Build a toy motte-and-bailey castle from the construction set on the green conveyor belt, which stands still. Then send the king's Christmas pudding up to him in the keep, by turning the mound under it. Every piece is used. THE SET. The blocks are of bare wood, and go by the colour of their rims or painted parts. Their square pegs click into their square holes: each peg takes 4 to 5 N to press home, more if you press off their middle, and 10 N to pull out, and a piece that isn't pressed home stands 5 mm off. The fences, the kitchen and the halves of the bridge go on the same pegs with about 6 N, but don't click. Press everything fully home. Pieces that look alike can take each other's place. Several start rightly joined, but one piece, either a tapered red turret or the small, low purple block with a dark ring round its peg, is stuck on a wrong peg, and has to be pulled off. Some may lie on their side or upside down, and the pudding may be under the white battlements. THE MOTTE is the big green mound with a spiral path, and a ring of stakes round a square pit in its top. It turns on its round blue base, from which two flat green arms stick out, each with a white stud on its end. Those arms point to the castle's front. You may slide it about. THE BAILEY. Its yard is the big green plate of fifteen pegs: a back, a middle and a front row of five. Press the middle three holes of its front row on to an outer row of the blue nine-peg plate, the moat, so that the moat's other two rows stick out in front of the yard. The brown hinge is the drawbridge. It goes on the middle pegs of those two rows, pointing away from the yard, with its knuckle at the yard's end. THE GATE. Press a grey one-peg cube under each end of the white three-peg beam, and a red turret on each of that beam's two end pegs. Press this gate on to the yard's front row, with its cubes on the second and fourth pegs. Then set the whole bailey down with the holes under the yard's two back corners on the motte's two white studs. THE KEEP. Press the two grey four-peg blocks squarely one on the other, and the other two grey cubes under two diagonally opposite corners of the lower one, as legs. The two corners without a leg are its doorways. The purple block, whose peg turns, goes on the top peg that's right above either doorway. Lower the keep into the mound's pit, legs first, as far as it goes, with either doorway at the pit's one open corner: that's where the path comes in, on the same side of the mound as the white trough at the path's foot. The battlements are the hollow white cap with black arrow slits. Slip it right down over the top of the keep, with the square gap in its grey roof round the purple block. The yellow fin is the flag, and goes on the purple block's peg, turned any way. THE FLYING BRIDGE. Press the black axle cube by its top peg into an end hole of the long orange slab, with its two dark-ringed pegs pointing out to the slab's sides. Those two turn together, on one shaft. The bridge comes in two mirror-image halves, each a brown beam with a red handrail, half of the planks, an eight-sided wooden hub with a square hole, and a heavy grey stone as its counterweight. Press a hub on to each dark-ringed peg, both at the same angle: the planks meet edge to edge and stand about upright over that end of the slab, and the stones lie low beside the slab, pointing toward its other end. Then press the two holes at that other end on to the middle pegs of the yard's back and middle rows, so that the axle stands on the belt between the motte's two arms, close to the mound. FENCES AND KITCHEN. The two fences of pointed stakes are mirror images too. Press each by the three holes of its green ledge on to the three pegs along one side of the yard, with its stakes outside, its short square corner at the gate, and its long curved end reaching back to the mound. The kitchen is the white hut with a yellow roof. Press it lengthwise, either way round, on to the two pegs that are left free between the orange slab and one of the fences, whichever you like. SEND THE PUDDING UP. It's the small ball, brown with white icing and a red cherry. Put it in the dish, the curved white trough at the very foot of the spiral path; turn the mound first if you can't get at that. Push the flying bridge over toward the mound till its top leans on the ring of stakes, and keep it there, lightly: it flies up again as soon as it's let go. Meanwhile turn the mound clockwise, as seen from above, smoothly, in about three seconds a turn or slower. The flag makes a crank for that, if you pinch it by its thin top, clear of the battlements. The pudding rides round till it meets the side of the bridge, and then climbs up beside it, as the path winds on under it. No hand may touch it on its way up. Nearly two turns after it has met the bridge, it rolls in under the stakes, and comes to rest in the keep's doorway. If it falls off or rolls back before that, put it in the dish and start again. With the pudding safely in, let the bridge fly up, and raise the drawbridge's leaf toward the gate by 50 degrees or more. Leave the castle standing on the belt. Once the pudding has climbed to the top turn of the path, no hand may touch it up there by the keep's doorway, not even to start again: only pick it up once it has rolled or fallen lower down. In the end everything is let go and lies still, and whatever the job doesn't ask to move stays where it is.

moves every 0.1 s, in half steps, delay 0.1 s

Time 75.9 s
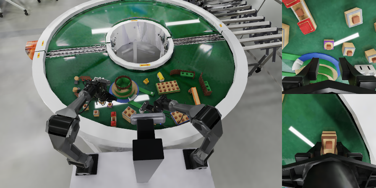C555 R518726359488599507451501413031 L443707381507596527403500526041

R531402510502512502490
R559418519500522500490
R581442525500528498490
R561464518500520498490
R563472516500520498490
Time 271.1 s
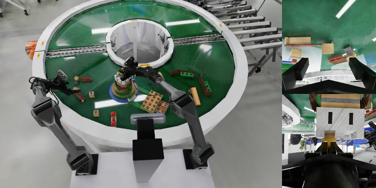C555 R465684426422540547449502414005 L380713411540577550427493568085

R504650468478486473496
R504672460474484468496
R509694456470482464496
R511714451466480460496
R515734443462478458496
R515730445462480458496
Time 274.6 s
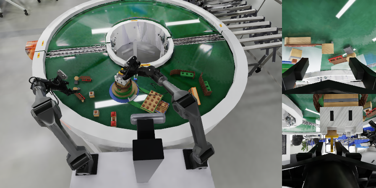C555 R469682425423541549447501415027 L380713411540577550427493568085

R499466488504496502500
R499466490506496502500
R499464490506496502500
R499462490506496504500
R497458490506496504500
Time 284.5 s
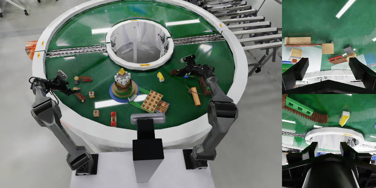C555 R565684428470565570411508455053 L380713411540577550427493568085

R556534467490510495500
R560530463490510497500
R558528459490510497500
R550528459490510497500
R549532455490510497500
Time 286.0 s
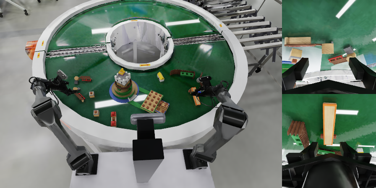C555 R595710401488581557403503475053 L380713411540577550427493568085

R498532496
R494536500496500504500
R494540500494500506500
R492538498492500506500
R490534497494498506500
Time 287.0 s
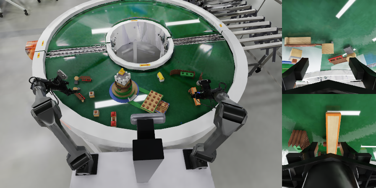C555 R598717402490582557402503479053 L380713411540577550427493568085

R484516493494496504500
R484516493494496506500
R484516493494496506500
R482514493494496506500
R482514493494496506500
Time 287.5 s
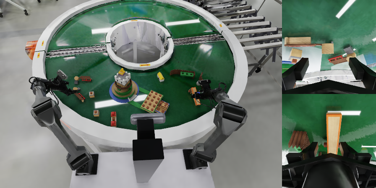C555 R598718402491582557402503479053 L380713411540577550427493568085

R482514493494496506500
R482514493494496506500
R484514493494496506500
R484514493494496506500
R486510493496496506500
R486508493496496504500
R484508493496496504500
R484508493496496504500
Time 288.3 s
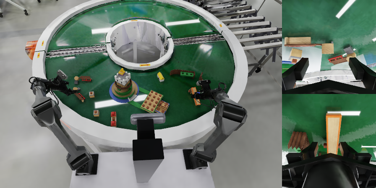C555 R598718402490582556402503479053 L380713411540577550427493568085

R486508493496496504500
R486508493496496504500
R488508493496496504500
R488508493496496504500
R486508493496496504500
R486508493496496504500
R479518487492494508500
R473526480487492509500
R473524480487492509500
R475520485489494509500
R486506491496496504500
R496496498500498500500
R494498498
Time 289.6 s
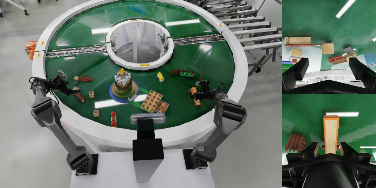C555 R597720402489583555402501479053 L380713411540577550427493568085

R492498498
R492498498
R492498498
R490498497
R490498497
R492498496
R494498496
R494498496
R492498498
R492498498
R492498498
R492498498
R484496493500492502500
R476492491500490504500
R478494491500490504500
R480498493498494504500
R492504496498500504500
R502508498498504502500
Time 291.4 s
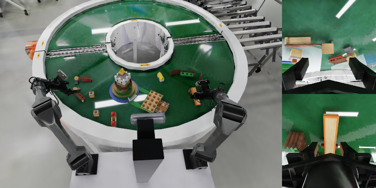C555 R596719402488582556403502476053 L380713411540577550427494568085

R502506498
R500506496
R500506496
R500506496
R500506496
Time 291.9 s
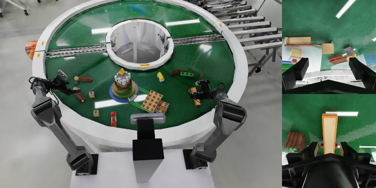C555 R596719402488582556403501477053 L380713411540577550427494568085

R500506496
R498506496
R500506498
R500506498
R500506498
R498506498
R500506498
R500506498
R498508498
R498510500
R498514504
R498518508
R495518510
R493516514
R493514516
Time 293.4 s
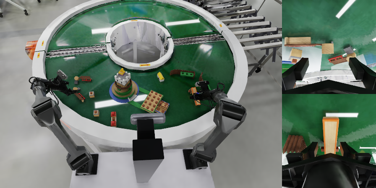C555 R596722402489583554403501478053 L380713411540577550427494568085

R495510514
R495504512
R495500510
R497496510
R498496508
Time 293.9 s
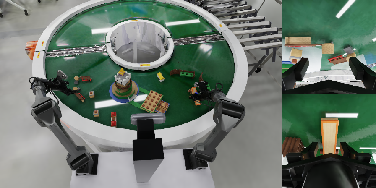C555 R596724403488583554403501477053 L380713411540577550427494568085

R496496508
R496496508
R498496508
R498496508
R496496508
R496496506
R496496506
R498496506
R496496506
R489496509502498504500
R481496515502496508500
R481496513502496506500
R485496509502496506500
R494498502500498500500
R502498496500500498500
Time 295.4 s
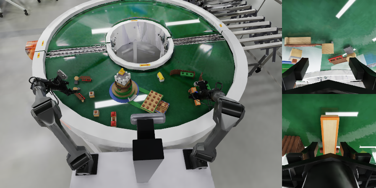C555 R595724405488583555403501478053 L380713411540577550427494568085

R502498496
R498498496
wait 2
R498496498
hold
R500496500
hold
R498496500
R498496500
R498496500
R498496500
R498496500
R498496500500498500460
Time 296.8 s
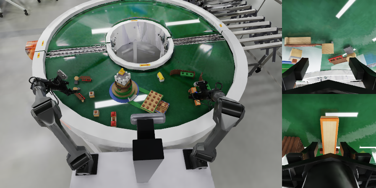C555 R595724404488583555403500478053 L380713411540577550427494568085

R500496500500498500460
R498496500500498500462
R498496500500500500470
R498496500500500500470
R498496500502498500470
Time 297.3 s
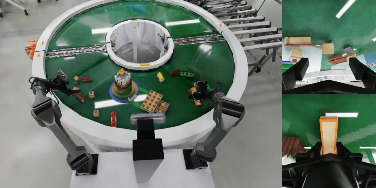C555 R595724404488583554402501478031 L380713411540577550427494568085

R498496500
R498496500
hold
hold
hold
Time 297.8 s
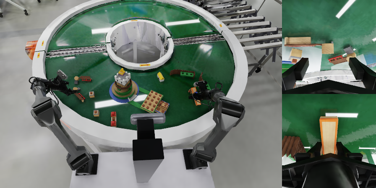C555 R595724404488583554403502476031 L380713411540577550427494568085

hold
hold
hold
hold
hold
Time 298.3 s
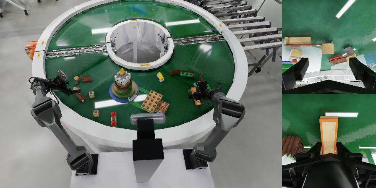C555 R595724404488583555403501477031 L380713411540577550427494568085

hold
R500470502 L502510500498500498465
R500440502502500498490 L502520500496500498465
R502416502 L502526500494500496480
R502438502 L502526500494500498500
R504452504505498484490 L502520500
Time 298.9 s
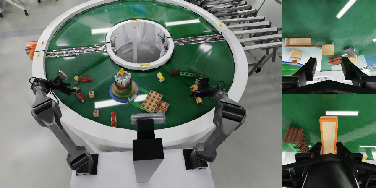C555 R595715404488582556403501477031 L380714411540577549427495568051

R508458504510496469490 L502510502
R507452512516492459490 L502508502
R503452518521490455490 L502508502
R497452526526486457490 L502510502
R492448532530486460490 L502510502
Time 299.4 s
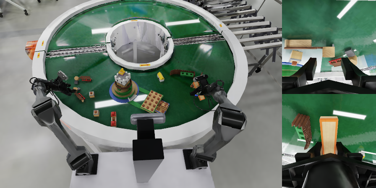C555 R594706404500580560406521471031 L380715411541577549427496568051

R482442535534482462490 L502506502
R476436539538480464490 L502504502
R464432540540476466490 L502504502
R456430542542472468490 L502504502
R444430539544470472490 L502504502
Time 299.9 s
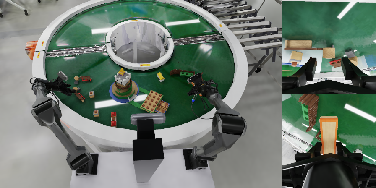C555 R588696407506567574420547464031 L380716411541577548427496568051

R434428536544468474490 L502504502
R426428532543464476490
R418428527543462478490
R440442525535470486490
R433444518535468492490
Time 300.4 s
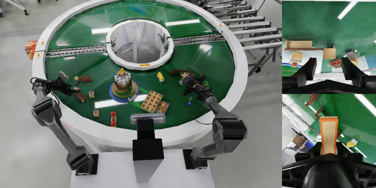C555 R575687410499553585436565459031 L380716411541578548427496568051

R419444513534464494490
R423450512532468496490
R413450507530464496490
R406450501530460496490
R416454501528464500490
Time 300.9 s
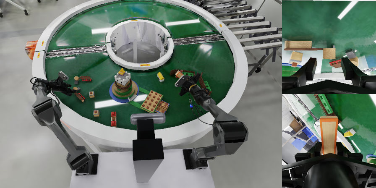C555 R566683409488544589445572457031 L380716411541578548427496568051

R408456493528460500490
R399458484528458502490
R407460485524462503490
R403462478524460503490
R399464472522456505490
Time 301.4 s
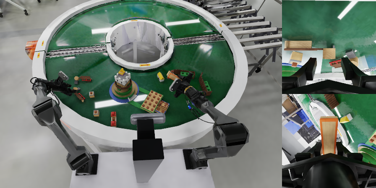C555 R552679406471536589457578455031 L380716411541578548427496568051

R407466473520460505490
R404470464520458507490
R402472456518456507490
R410474459516458509490
R409476453514456509490
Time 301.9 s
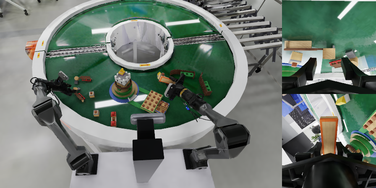C555 R538677400453530583468582452031 L380716411541578548427496568051

R407478445512454509490
R413480445510458509490
R415484437509456511490
R420486435507458510490
R423488438505460510490
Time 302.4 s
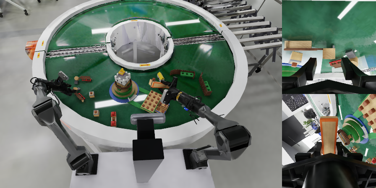C555 R525676390436527572480585451031 L380716411541578548427496568051

R441488455503468510490
R450488459501472510490
R454490459499474510490
R454492457499474512490
R458492462499476512490
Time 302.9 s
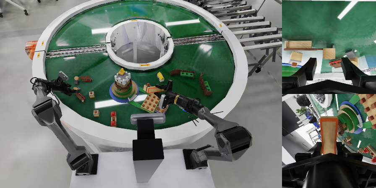C555 R518676383426526562488586450031 L380716411541578548427496568051

R462492466497478512490
R464490470497480510490
R466492470497480510490
R466492470497482512490
R468492470497482512490
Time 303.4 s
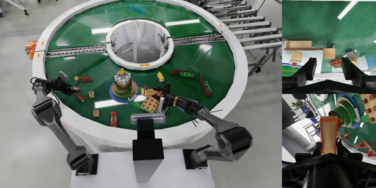C555 R514676379422526557492586449031 L380716411541578548427496568051

R469492476497484512490
R475490483497486512490
R477490485497488510490
R479490485497488510490
R479490487497490510490
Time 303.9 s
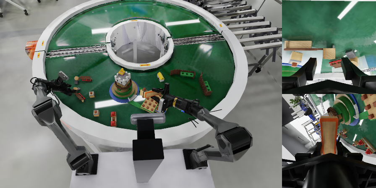C555 R513676377420525554493586449031 L380716411541578548427496568051

R479490489497490512490
R479492489497490512490
R481492489497490510490
R481492489495490512490
R481490489495490512490
R481490489495490512490
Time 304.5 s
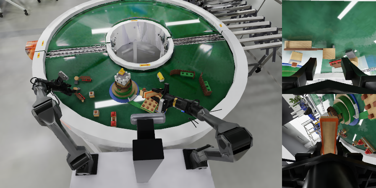C555 R513676377420525554493586450031 L380716411541578548427496568051

R480492491495490512490
R480490491497490512490
R480490491497490512490
R480492491497492510490
R482492491497492510490
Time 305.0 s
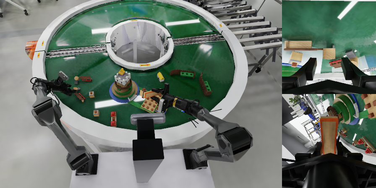C555 R512676376419525553493586450031 L380716411541578548427496568051

R482492491497492510490
R482492491495492510490
R482492493495492510490
R482492493495492510490
R482492493497492510490
R482492493497492510490
R482492493497492510490
R482492493497492510490
R482492493497492510490
R482492493497492510490 L504510506
R482492493497492510490 L509516511
R482492493497492510490 L511520513
R484494493497492510490 L509514511
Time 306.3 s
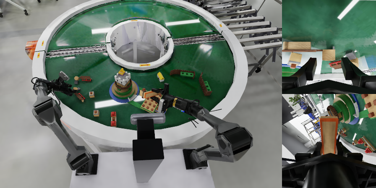C555 R512676376419525553493586450031 L381718412541578548427496568051

R488496497496494508490 L508512508
R492498500498498506490 L508512508
R496498502 L510512509
R496498502 L509512511
L509512511
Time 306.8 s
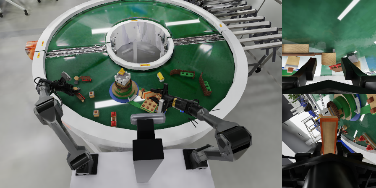C555 R511675375417522551492586449031 L382721414540578547427496568051

L508510506
L506504504
L504500502
hold
hold
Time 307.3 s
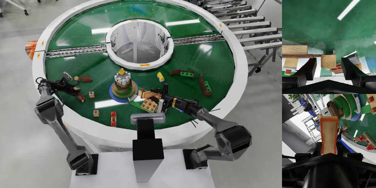C555 R511675375417522551491585448031 L383722415540578548427496568051

hold
hold
hold
hold
hold
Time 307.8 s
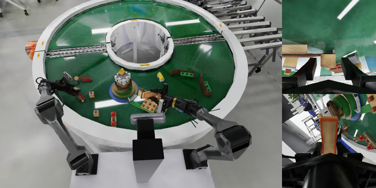C555 R510675375416522550491585448031 L383722415540578548427496568051

hold
hold
hold
L500498500500500500460
L500498500500500500460
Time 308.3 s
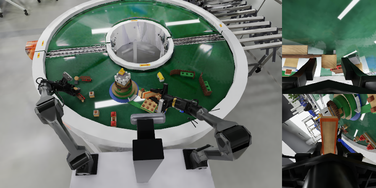C555 R510675375416522550491585448031 L383722415541578548427496568036

L500498500500500500465
L500498500500500500472
L500498500500500500472
L500498500500500500472
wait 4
R500502500 L500468500
R500504500498500500490 L500438500502500500490
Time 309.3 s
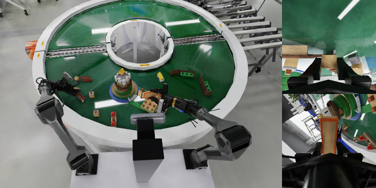C555 R510675375416522550491585448031 L383722415541578548427496568029

R498506502 L502412500504500502490
R498504500 L500422502
R500502500 L518426509
L533430514504502502490
L545424519
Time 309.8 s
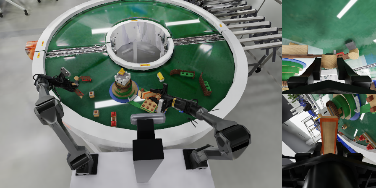C555 R510676375416522550491585447031 L385711416540578549427496568029

L533436516506500502490
L537440516506498502490
L543440518506498500490
L555434523506496500490
L541444520506498500490
